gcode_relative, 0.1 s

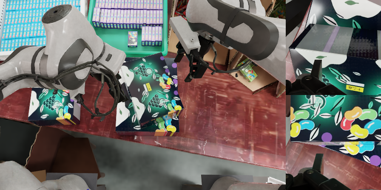R 412 -105 243, -34 31 -89, 92 31 -24, 89. L 342 98 246, -13 -32 -94, 92 31 -24, 89. Camera 71 25 948, 34 0 -94, 1 -100 0

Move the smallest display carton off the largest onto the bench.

T1 G91 G1 X0.4 Y0.4 Z-6.2
T2 G91 G1 X-0.6 Y0.5 Z-7.5
